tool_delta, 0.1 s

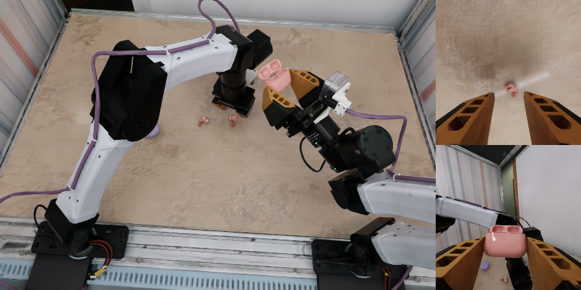R 125 438 374, -65 -33 68, 69 12 71, 60. L 54 673 482, 6 99 8, 89 -1 -46, 39. Camera 716, 2 87 48, 100 -2 0

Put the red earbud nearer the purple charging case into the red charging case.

R500500500500500500496 L497504515501497501501
